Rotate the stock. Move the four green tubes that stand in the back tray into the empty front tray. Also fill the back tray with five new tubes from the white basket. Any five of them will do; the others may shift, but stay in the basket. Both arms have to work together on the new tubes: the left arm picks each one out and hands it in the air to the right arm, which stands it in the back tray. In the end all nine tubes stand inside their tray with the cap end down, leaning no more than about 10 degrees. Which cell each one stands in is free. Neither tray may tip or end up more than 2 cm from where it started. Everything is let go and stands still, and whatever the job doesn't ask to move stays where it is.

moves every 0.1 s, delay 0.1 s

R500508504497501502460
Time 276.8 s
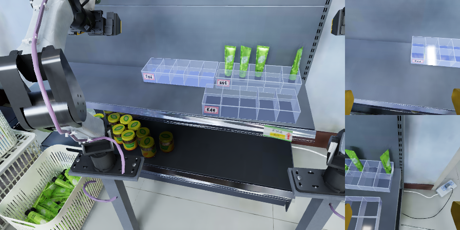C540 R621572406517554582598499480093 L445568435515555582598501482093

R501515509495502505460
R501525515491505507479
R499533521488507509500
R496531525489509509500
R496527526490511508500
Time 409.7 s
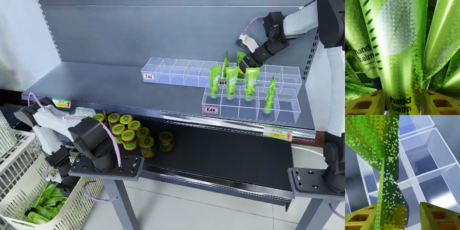C540 R562628460444572541560501580031 L374743403498599486529514595031

R495491502502498503500 L499493501
R497486502503498503500 L499485502
R498480501504498503500 L498478503
R503476499504499502500 L495468506
R507471497505499501500 L488460511502500503490
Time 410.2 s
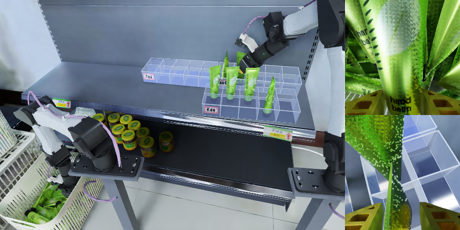C540 R561628460442571540559502581031 L378742401501599483530516594031

R512467494505499501500 L483455516503500504490
R516463493505499501500 L481456518504500505490
R516465493505499501500 L483464516503500505490
R515467491504499500500 L489467513502500503490
R514469490504499500500 L492467511502500503490
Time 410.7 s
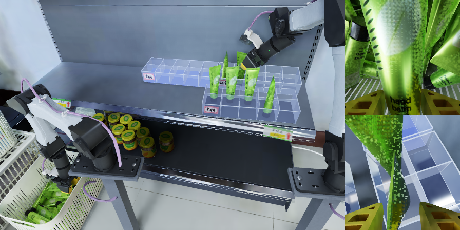C540 R565623458441571540559503581031 L376730402500599484529515594031

R513471491504499500500 L493469510
R512474493504499500500 L490472512502499503490
R510478493503499500500 L488476514503499504490
R507481494 L490479512502499503490
R505481496503499501500 L492483511502499503490
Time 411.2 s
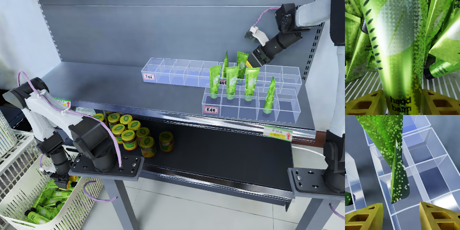C540 R568621455442571539558504581031 L376724402501599484529515594031

R504479498504500501500 L491485512502499503490
R504479499505500501500 L490486512502499504490
R504479499505500500500 L490486512503499504490
R504479499505500500500 L490487512503499504490
R503482500505500500500 L489487512503499504490
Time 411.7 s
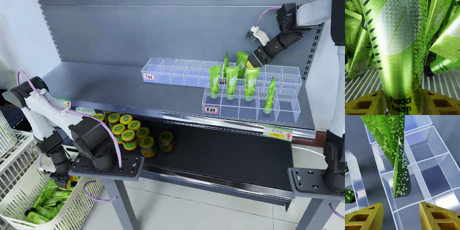C540 R569618454441571539558503581031 L377723401501599483530516594031

R502489500503500500500 L489488513503499504490
R501498500 L493492510502500503490
R500502500 L498497505
R500503500 L501501501
R500502500 L502502498
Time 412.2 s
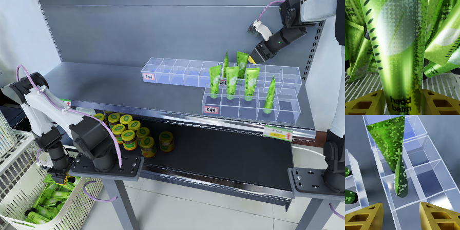C540 R570615454441569541558501581031 L373719405498599486529515595031

R500502500 L501502498
R500502500 L501502499
R500502500 L500502499
R500502500 L500502499
R500502500 L500502499
R500502500 L500502499
R500502500 L500502499
R500502500 L500502499
R500500501501500500529 L495492508505500500490
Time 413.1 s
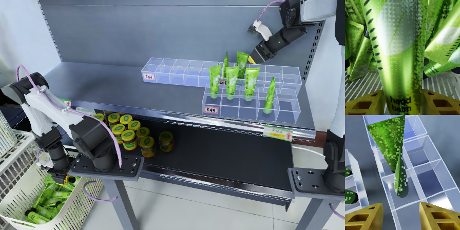C540 R570615454441569541558501581031 L374719405498599485529515595031

R499497501502499500529 L490482517510501501490
R498497502502499499516 L493474523517503498490
R498496502503499499500 L493467531524504497490
R497495503504499499500 L495463535528506496490
R497494503504499499500 L500464535530507495490
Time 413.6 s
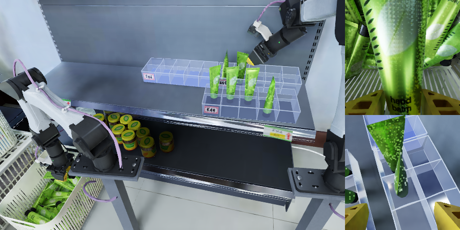C540 R570615454441569541558501582060 L374712408501600498530502595031

R496493503505499499500 L507463535531509494490
R496491504506499498500 L510461536532510493490
R495490505507499498500 L511457537533510494490
R495488506508499498500 L510453538534511495490
R494487506509499498500 L511450537535511497490
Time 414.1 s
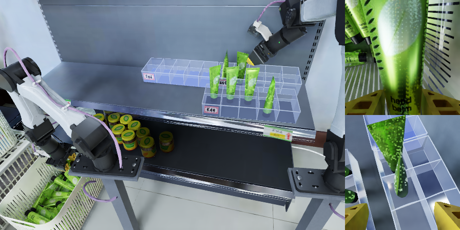C540 R570615454441569541558500582060 L380702415511597523534474590031

R494486507510499497500 L511448536535511498490
R494487506509499497500 L506459530528509499490
R495487506509499497500 L505457529528509500490
R495488506509499497500 L505454529529509501490
R496489506509500497500 L505458524526508501490
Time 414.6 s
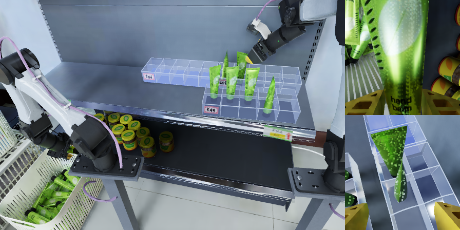C540 R568613455441568543556497583060 L385689422518586547538449577031

R495488506510500496500 L503453526527509502490
R495487506510500496500 L502449527529509504490
R495489506509500496500 L503454523526508503490
R495488506509500497500 L501450523528509505490
R496488506509500497500 L500447524529510506490
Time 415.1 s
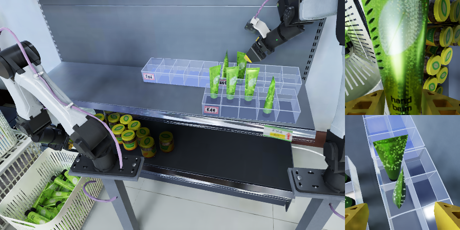C540 R567611456441567545556493583060 L389677427522574563542434563031

R496489506509500497500 L500451521526509506490
R495488506510500496500 L498446523527510508490
R494488506510500496500 L498443523529510510490
R495489506509500496500 L499451520525509509490
R495488506510500497500 L498451519525510510490
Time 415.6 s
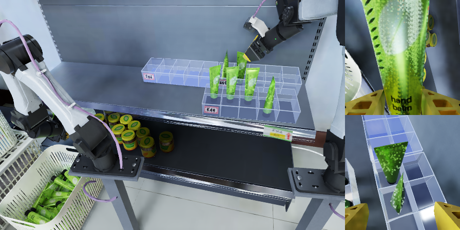C540 R566610456442566548555488583060 L389664433523561576549425545030

R496487507510500497500 L497450520525510511490
R495485507511500496500 L498450520524511512490
R493484507512500496500 L498449519524511512490
R493483507512500496500 L499453518522511512490
R493483507512500497500 L500457517520510511490
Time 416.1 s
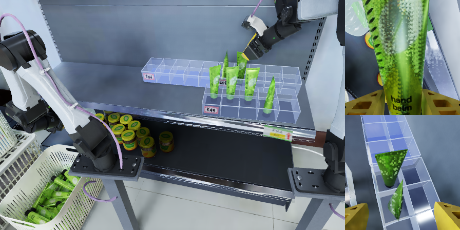C540 R564608457442564550553483583060 L388653437523549584557423530030

R494483508512500497500 L501460517519510511490
R495484508512501497500 L501461517518510511490
R494484507512501496500 L503460518518511512490
R494483507512501496500 L503458519518511513490
R494482507512500497500 L502453521520512515490
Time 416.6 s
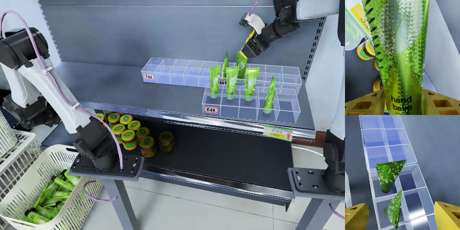C540 R563606458443562554552477582060 L388646440524543587563425520030

R494482507512501497500 L502450524521513516490
R494482507512501497500 L505449529522516517490
R494482506513501497500 L506448534523518518490
R494482506513501497500 L509446540524519520490
R495482507512501497500 L513445542524520520490
